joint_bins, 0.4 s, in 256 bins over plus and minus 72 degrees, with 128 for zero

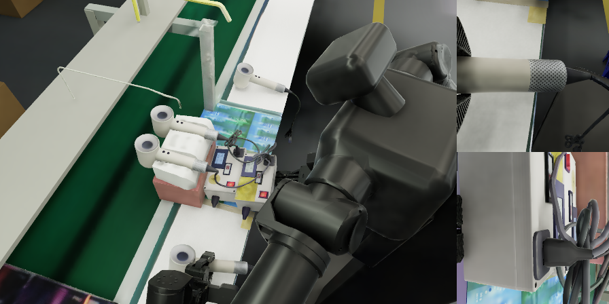R joints 39 -23 26 -97 -4 -17 -11, 234 -111 21, 83 33 -45, 37 -93 1, 0. L joints 17 86 -33 -107 -52 -29 -2, 208 284 56, 12 -56 -82, -39 73 -56, 39. Camera -14 481 1074, 35 -46 -81, -80 -60 -1

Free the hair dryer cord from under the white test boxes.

128 128 128 128 128 128 128 0 97 104 130 161 74 81 171 0
